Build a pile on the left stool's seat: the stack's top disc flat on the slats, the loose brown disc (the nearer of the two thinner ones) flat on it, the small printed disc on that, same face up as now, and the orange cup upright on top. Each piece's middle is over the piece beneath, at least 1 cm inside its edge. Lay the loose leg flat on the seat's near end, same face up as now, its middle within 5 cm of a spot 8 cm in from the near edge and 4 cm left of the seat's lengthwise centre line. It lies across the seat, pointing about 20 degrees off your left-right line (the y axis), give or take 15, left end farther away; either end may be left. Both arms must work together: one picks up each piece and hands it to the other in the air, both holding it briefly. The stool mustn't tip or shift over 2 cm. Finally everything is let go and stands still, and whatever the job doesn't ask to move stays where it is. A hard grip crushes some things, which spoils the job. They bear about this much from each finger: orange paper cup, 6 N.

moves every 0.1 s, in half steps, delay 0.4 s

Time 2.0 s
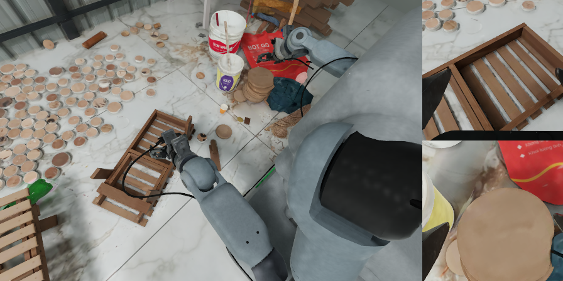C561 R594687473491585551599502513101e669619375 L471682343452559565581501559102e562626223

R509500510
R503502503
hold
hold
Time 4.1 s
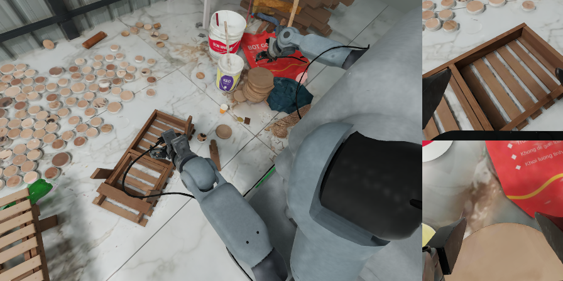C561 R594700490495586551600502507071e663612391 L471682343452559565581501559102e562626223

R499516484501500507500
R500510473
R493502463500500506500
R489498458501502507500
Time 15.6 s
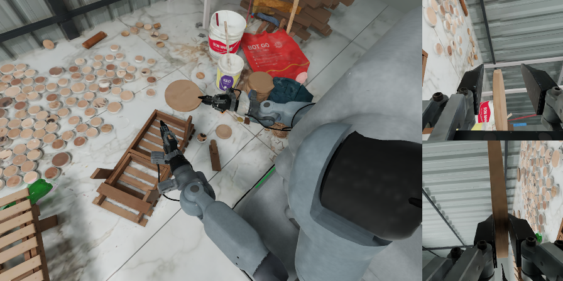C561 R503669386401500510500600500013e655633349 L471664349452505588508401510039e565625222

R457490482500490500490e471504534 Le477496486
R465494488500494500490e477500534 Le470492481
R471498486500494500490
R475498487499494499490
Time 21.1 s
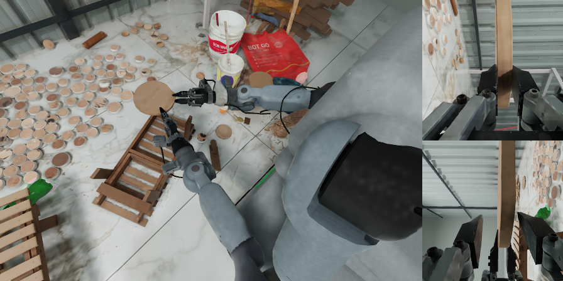C561 R480661377402497481495599510038e638633371 L469662365448500586501400500013e550629227

R534522493521478505520 L469508445499488501490
R526520496524476505505 L462506437501484501490
R518514500527474506500 L465508435500482500490
R518516500527474506500e470474554 L462510432499480499490
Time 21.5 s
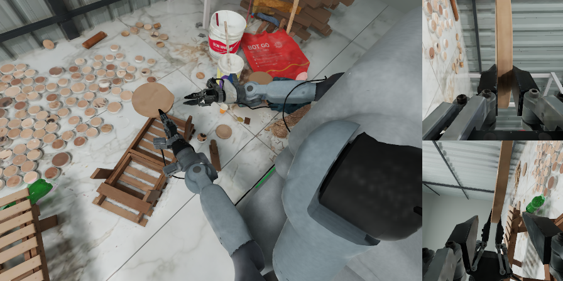C561 R491663376405496468489597521054e642629379 L468663362446500584500400500013e550628225

R520512501525474507500 L464508433500480500490
R521514500525474507500 L462506434501480501490
R520514501526476508500 L464510433500480500490
R518512502528476507500 L464512433499480499490
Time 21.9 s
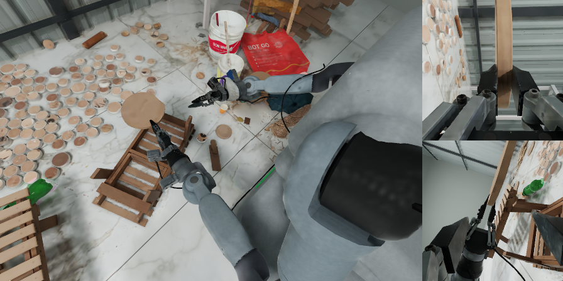C561 R497665374414498448476590536066e638625389 L460665348436500577500400500013e553626221

R520512501527474506500 L464510433500480500490
R518510502525474507500 L462508432499480501490
R517512501526476508500 L464512430499478501490
R517512498526476508500 L464510430500478500490
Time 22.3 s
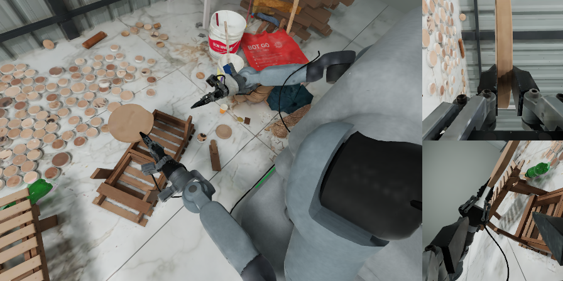C561 R501667372426505433463580547066e632620397 L453666335427500568500400500013e557625220

R517510495525474507500 L465512432499480499490e502494493
R517512498525474507500 L464510430499480501490e498494491
R517512498525474510500 L467508433499482501490
R519514497525474510500 L467512433499480499490
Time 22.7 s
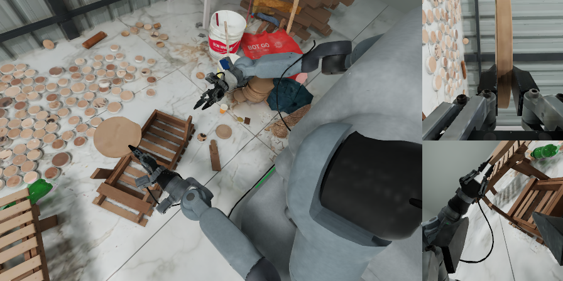C561 R506669371439515422449568553066e626615403 L446668322418500558500400500013e560624219

R519516497525474507500 L465510432500480500490
R517516498525474507500 L465510432499480501490
R516520497526474508500e472468525 L464510430499480501490
R517522495526474508500e475466526 L465508432500480500490e494500500
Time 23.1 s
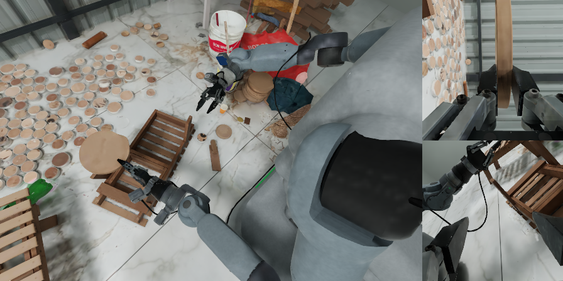C561 R510671369454526415434554552066e620611408 L438669309412500547500400500013e561623219

R520524495526474508500 L465508432500478500490e490500498
R519524497525474510500 L465506435499480501490
R519528494525474510500 L465508435499482501490
R517530492525474507500 L464508430499480501490
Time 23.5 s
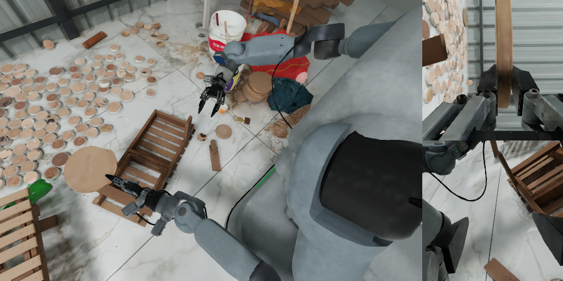C561 R513675368467538414423542548066e616607411 L432671297407500536500400500013e562624220

R517534492525472507500e474472516 L465508432497480500490
R516534494525472510500e474470516 L467508433500480500490
R520542495526472508500 L465508432500480500490
R520544493526474508500 L465510432499478501490e484506506
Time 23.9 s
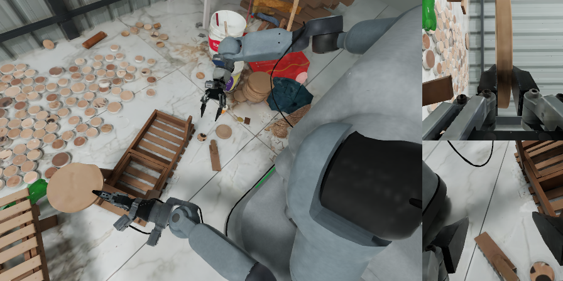C561 R518681367480553418412528539066e612603414 L425673284403500524500400500013e560624220

R518546490525474510500 L467508430497478500490e481506506
R517548492524472508500 L468508437497482500490
R519554491524472508500 L467510433500480500490
R517556492524474508500 L465510429500480500490
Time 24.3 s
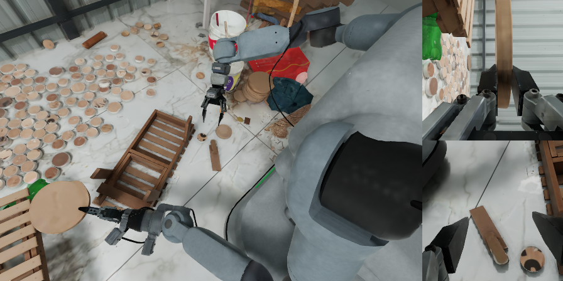C561 R521690366492567426405516525066e607599416 L418674271401500511500400499013e559626223

R519558494522476507500 L469508433500480500490
R515552492519480507500 L473508441497482500490
R510538493512486505500 L480504456497488500490
R512532495510488502500 L483504464500490500490
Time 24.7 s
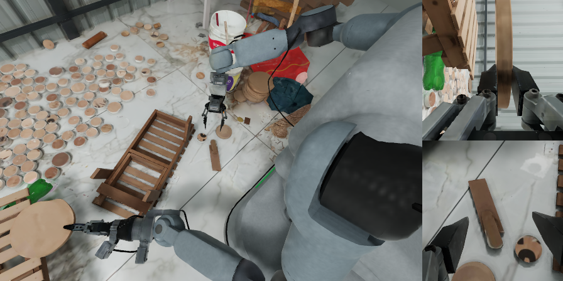C561 R525701365500580439401507508066e604598415 L411676258400500498500400500013e556628225

R509530498510490502500 L485506465500490500490
R507528499508492503500 L487504471499490499490
R507522499507492502500 L490502474497492500490
R506518497506494500500 L493502480499494501490
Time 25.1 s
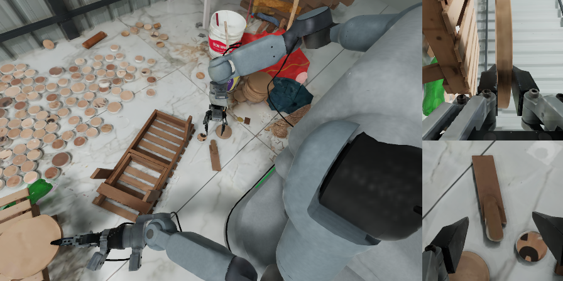C561 R528710364504587450400502495066e601599414 L406677249401500488500400500013e553629227

R501512499504496502500 L495502483
R504514502504496502500 L495502486500496500490
R504516502504496502500 L495500483500494500490
R504516499504496502500 L494500481500494500490
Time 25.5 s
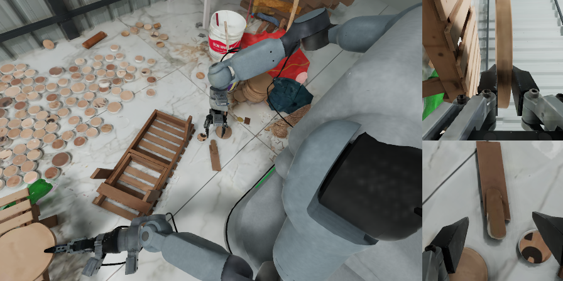C561 R529715364506589456401501489066e600600413 L404678244401500483500400500013e551630229

R504512499504496502500 L494502484e490498498
R503506500 L498502489
hold
L504502499
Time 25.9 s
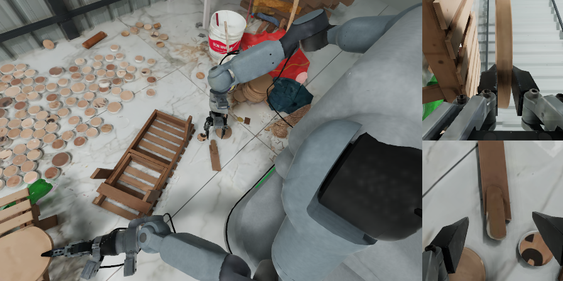C561 R530718364506591459401500485066e599601412 L403678241402500481500400499013e550631229

L503502497
L503502497
hold
hold
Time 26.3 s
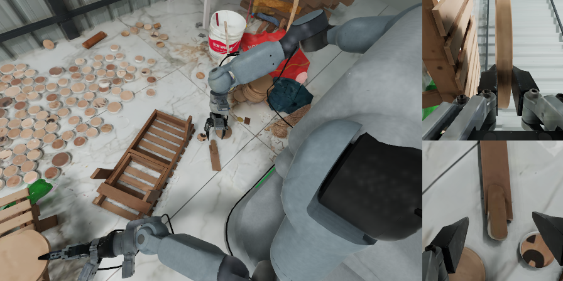C561 R530719364506591459401499484066e599601412 L402678240402500480500400499013e549630229

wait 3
R500510497 L499510499
R502518493 L497518497499498499490
R505534485501502499500 L493534493
R504546480 L489542491500496500490
R505552476 L488544484
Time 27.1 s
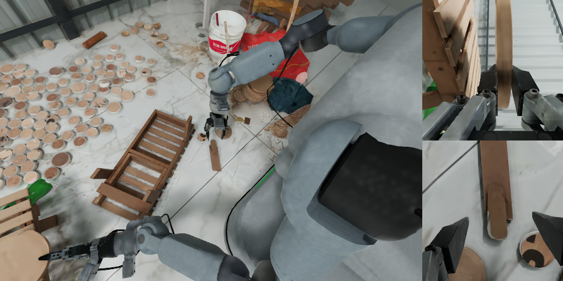C561 R530719364506591460401499484066e598601411 L402678239402500480500400500013e548631229

R507554481 L488540484
R508546485 L489530485
R506536489 L492522491
R503524494 L494512497
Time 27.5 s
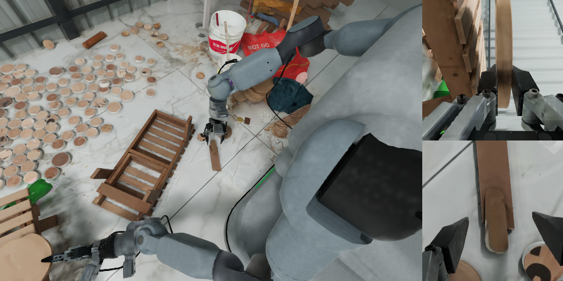C561 R530728359505592460401499485066e596605408 L401686238403500478500400500013e545632233

R502516496e505516488 L497508497
R501508499500502500461e506512492 L497502500501500501526
R500502497497502500461 L497500500501500501526
R499498501497500500472 L501500501500500500521
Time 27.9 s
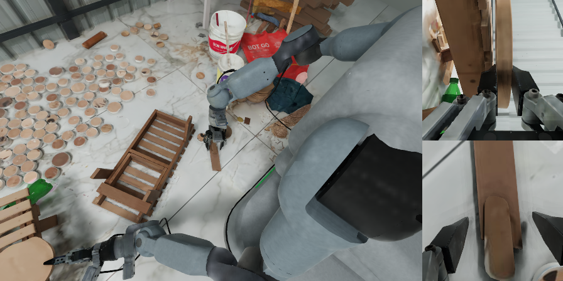C561 R531735356506592460401500485066e595609403 L400691236403501477499400501013e542633236

R500500503500500500487 L506502500501500499506
R497492503500502500487 L524502505
R494482503500502500487 L539506508
R490464501 L548496508e537492478
